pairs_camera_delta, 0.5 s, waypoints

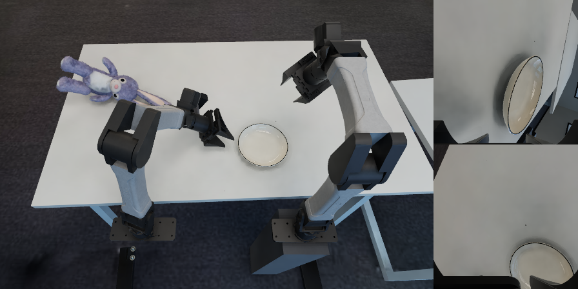R 228 -164 812, -6 3 100, 60 80 1, 63. L 35 -10 915, 79 22 57, 59 -48 -65, 49. Camera 846, 1 -51 -86

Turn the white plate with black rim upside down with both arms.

R: position x=+0 y=+0 z=+0 rotation rx=-0.1 ry=+0.1 rz=-0.1 grip=-1 | L: position x=+45 y=+8 z=+19 rotation rx=-0.1 ry=+0.6 rz=-0.7 grip=-13
